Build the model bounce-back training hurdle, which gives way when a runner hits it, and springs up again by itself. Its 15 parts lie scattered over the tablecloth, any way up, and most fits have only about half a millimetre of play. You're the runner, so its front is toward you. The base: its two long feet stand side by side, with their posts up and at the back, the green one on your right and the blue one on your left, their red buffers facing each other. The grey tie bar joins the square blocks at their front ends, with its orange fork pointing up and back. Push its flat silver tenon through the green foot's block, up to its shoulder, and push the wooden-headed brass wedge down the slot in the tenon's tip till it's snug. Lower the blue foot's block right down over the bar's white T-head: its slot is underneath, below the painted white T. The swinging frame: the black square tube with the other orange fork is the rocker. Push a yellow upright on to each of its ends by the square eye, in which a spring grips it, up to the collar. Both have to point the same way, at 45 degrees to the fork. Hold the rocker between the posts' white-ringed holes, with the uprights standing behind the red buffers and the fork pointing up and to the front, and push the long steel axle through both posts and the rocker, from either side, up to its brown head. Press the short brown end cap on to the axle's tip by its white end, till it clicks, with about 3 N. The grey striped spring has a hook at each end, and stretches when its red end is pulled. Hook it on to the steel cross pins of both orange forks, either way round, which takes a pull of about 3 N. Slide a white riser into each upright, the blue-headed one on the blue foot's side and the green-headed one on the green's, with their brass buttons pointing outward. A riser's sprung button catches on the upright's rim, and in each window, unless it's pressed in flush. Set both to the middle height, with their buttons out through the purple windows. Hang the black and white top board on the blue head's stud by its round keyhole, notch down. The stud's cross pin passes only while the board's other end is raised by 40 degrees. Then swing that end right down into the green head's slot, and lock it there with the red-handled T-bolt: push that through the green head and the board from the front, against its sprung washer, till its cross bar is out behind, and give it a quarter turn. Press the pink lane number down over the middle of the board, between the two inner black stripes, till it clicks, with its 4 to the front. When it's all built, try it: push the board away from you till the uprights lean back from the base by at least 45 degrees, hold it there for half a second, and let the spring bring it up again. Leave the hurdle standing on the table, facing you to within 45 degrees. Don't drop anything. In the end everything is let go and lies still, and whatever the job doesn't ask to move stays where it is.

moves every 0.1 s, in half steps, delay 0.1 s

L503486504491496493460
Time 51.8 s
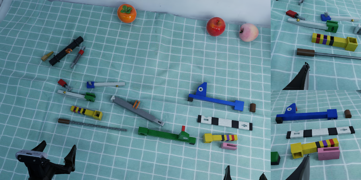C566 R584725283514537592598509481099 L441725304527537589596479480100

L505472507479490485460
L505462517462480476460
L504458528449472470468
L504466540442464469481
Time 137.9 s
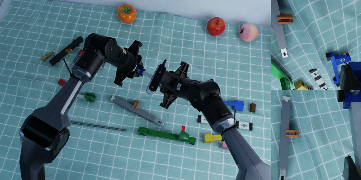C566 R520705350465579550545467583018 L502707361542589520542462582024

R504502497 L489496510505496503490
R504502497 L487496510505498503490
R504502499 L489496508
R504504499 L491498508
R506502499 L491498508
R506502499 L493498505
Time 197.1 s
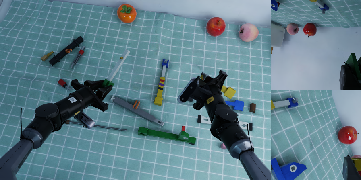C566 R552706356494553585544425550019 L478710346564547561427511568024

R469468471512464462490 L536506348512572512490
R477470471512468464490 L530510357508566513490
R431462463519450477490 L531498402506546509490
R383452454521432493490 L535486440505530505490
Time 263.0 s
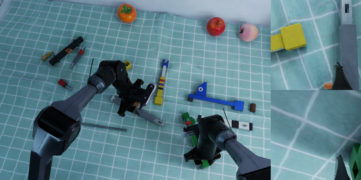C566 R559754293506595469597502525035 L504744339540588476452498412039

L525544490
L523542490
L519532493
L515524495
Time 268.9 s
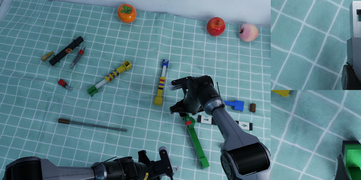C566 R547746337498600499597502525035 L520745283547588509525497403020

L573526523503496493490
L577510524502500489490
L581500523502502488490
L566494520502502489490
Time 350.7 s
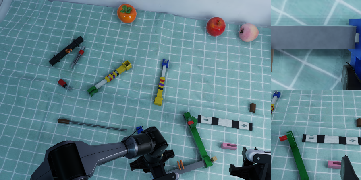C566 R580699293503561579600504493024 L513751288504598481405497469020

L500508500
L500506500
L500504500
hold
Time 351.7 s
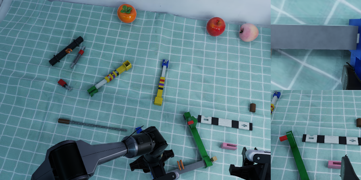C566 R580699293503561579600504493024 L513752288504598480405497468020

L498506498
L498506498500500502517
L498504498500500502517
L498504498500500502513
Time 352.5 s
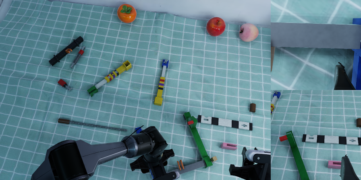C566 R580699293503561579600504493024 L514753289505598480406498467035

hold
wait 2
L498484502
L499468504
L502444514499496496500
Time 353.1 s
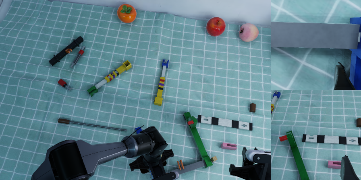C566 R580699293503561579600504493024 L513753289503598480406496467035

L508422525500492490500
L519404556502474475493
L527396579504460465493
L529394603505446455500
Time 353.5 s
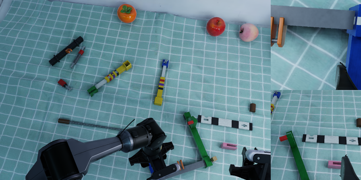C566 R580699293503561579600504493024 L514743294510598481408501460031

L529394617504440449500
L516418635502432451500
L501440646499428458500
L480466651496424464500
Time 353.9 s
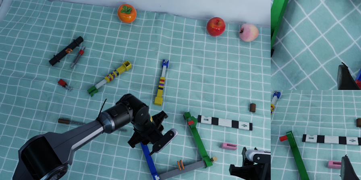C566 R580699293503561579600504493024 L515731312535593489429519432029

L465480656493422467500
L448490652493422469500
L437498650493422471500
L422502642494424473500
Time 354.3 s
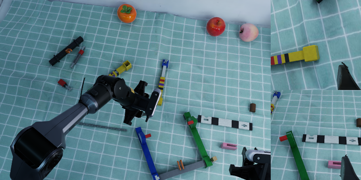C566 R580699293503561579600504493024 L508729337551586505468524408029

L413504638494424475500
L401504629496426474500
L392504623496426476500
L383504614498428476500
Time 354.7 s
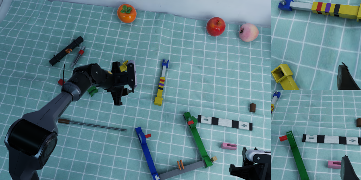C566 R580699293503561579600504493024 L494731358555580524510522403029

L376504607498430478500
L368512598498430478500
L365518591496432478500
L359530582494432479500
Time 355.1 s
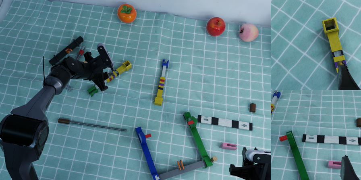C566 R580699293503561579600504493024 L473733375551575542548516414029

L358536572493432479500
L360538559493436479500
L364538548495440481500
L390530534495452485500
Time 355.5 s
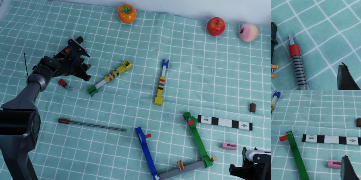C566 R580699293503561579600504493024 L451740386541573555577505436029

L415522524498462490500
L452508516501478494500
L475500510501488496500
L489496508502494498500
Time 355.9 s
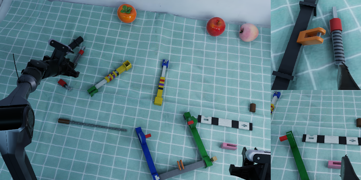C566 R580699293503561579600504493024 L439745389534573560587499451029

L493494505
L493492507
L493492507
L495492507
L495492505
L497494505
L497494505
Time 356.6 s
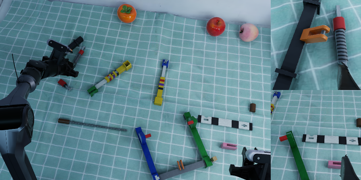C566 R580699293503561579600504493024 L438745389534573560588498453029

L499494504
L500496502
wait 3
L504508510502498502500
L507516519
L511528529
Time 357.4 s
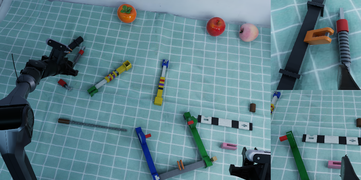C566 R580699293503561579600504493024 L437744391532572562589499455029

L517540532500498500500
L521540527
L520536525
L517528517
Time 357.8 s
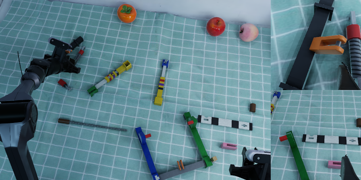C566 R580699293503561579600504493024 L438749396531571563590499457029

L514522514
L513516506
L511510502
L510508500
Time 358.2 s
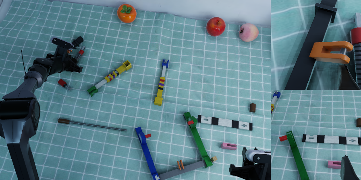C566 R580699293503561579600504493024 L438752398531571563591499458029

L510508498
L510508498
L510508498
L510506498498504500471
L506504499500502500471
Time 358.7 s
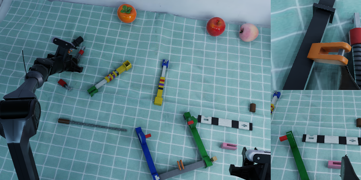C566 R580699293503561579600504493024 L439752398531571563590499457022

L502502500500502502486
L502502498500502502489
L502502498500500500489
L502502498500500500489
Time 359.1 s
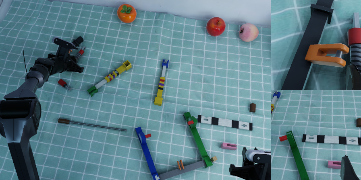C566 R580699293503561579600504493024 L440753398531571563590499456012

hold
hold
hold
hold
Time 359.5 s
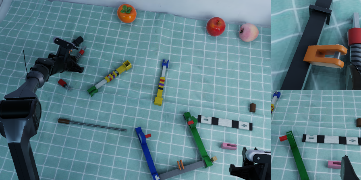C566 R580699293503561579600504493024 L440753398531571563590500456012

L505494491
L511486482498500502490
L529468477498504502490
L543448475502506500490
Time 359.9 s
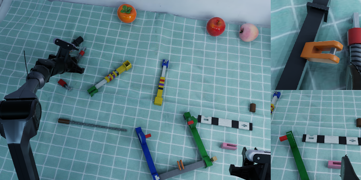C566 R580699293503561579600504493024 L441752397531572562590499456012

L574426492508516499490
L598416506513526496490
L624414512515536493490
L640410514517542493490
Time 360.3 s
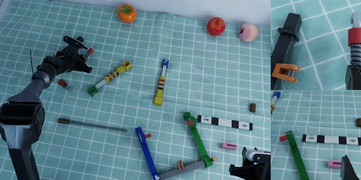C566 R580699293503561579600504493024 L452744395536570562586501448012

L649410506517544495490
L650414498515544495490
L647422484514544498490
L646428476512544498490
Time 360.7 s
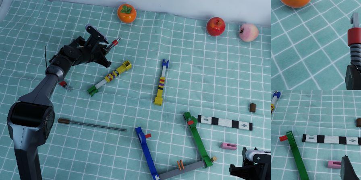C566 R580699293503561579600504493024 L477730397553562558571505430012

L642448465508542501490
L641466455504542501490
L635502444497542505490
L631528434491542506490
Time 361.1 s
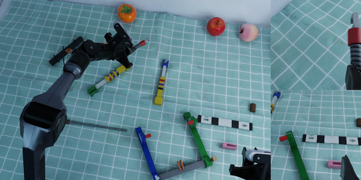C566 R580699293503561579600504493024 L501722390566560545551508414012

L624548425487542508490
L620558418487542510490
L615560410488542512490
L610560405488542512490
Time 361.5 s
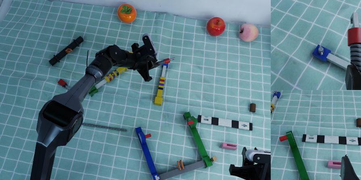C566 R580699293503561579600504493024 L522731378572565525529504404012

L598560405488540512490
L588560407488536512490
L560558432491526510490
L539558453495518507490
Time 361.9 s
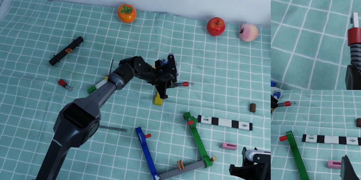C566 R580699293503561579600504493024 L538742362571570504507499400012

L517544479499510504490
L507532495
L503512506
L501500508
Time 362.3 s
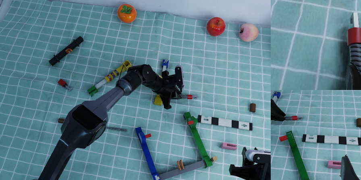C566 R580699293503561579600504493024 L542751356568573497500496400012

L499494508
L499494508
L499494506
L499494506
L499494506
L501496504
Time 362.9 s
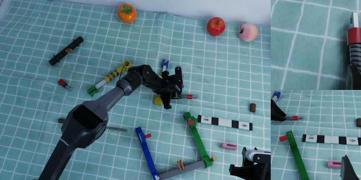C566 R580699293503561579600504493024 L542751356569572498500497400012

L501496504
L500496502
L500496502
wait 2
L498506500
L496514499
L496514499
L495514497
L495510497
L495510497
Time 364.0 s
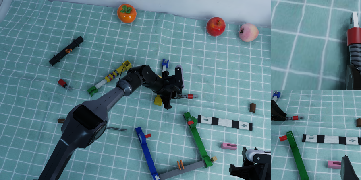C566 R580699293503561579600504493024 L542752357570572499500498400012

L495510497498500502517
L495508497498500502517
L496506499498500500513
L498506498
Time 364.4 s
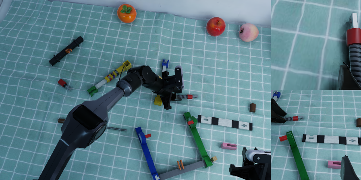C566 R580699293503561579600504493024 L542752356569572498500497400027

L498504500
hold
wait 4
L488488500
L478476502
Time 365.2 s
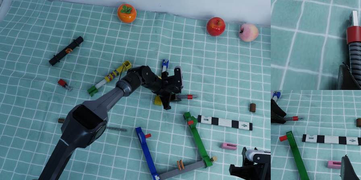C566 R580699293503561579600504493024 L541753356569572498501497400027

L461458506502500500500
L449438512504498499500
L430430534506494499506
L417430552508488499506
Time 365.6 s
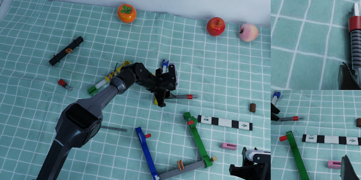C566 R580699293503561579600504493024 L535748359569572500503498400029

L398434573510482500500
L385438588511480502500
L375438589511478502500
L370436586511478504500
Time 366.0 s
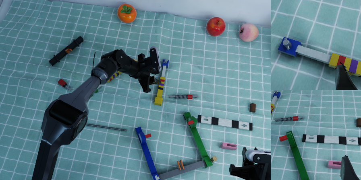C566 R580699293503561579600504493024 L519739372569572511514502401033

L365432581513476504500
L364430575513476504500
L361432565511474504500
L358436560511474504500
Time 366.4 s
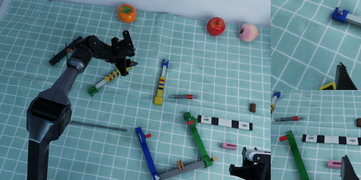C566 R580699293503561579600504493024 L496731386565572525528508404033

L352458548505474507500
L351478540501474508500
L348506527493474509500
L345526519487474508500
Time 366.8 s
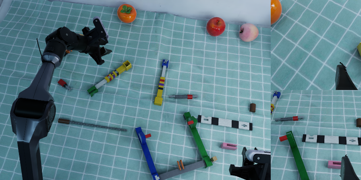C566 R580699293503561579600504493024 L472726395558573536543511410033

L343538507483474509500
L342550499481472507500
L344554489479472507500
L345556481479472506500
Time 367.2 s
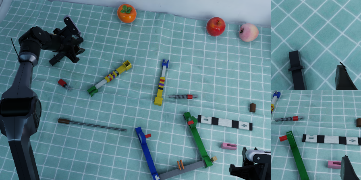C566 R580699293503561579600504493024 L445732398549578540556507418033

L353554471478474504500
L363552466478476504500
L393542467482480503500
L420532470486486502500
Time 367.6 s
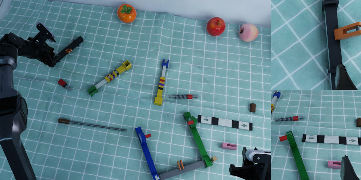C566 R580699293503561579600504493024 L420740395541582539568501427033

L458520480490492502500
L484510486494498499500
L498506490
L503504491
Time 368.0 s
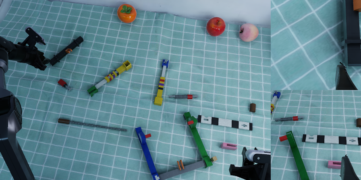C566 R580699293503561579600504493024 L413742393539584538572499431033

L503504493
L503504493
L501502496
L501502496
hold
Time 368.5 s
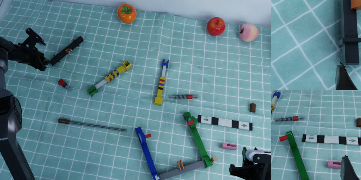C566 R580699293503561579600504493024 L413743392539584537572497430033

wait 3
L507510507
L514522512498500502500
L521536519
L526540524
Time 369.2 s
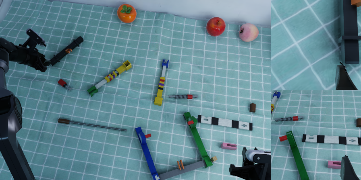C566 R580699293503561579600504493024 L414745391540585535572495431033

L525534528
L519528529
L514518526
L512510522
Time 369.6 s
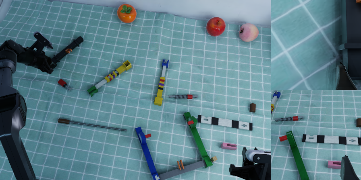C566 R580699293503561579600504493024 L417753393539586533571494430033

L509502519
L507496517
L505492515
L505492515
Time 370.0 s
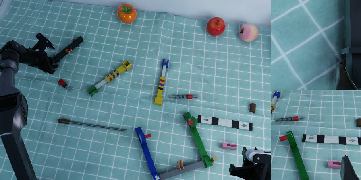C566 R580699293503561579600504493024 L417755394539586533571495430033

L505492515
L506492513
L506492511504498499467
L503494508502498500467
L503496504502498498482
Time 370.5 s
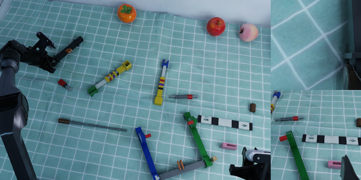C566 R580699293503561579600504493024 L418754395538586535572496430018

L500496502502500500483
L500496502502500500483
L500498500500500500483
hold
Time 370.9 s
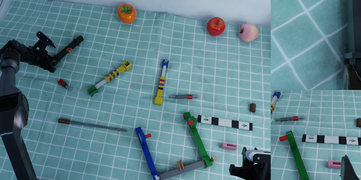C566 R580699293503561579600504493024 L418754396539585535572496431018

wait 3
R494486527494500503510 L502484500
R489472557489500506510 L502470500
R480460599483500509506 L520446497502502502490
R472460626479502509500 L536428494504504501490
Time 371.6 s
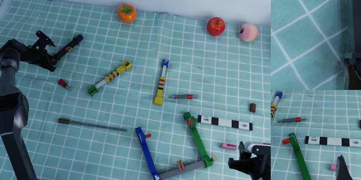C566 R578697299501564577600506493033 L418752396539585536573496431018

R458478643477504510500 L571416488511506502490
R450494644477504508500 L600418482512506500490
R442514641479506506500 L621422470514506500490
R437530636478506504500 L626422465516506499490
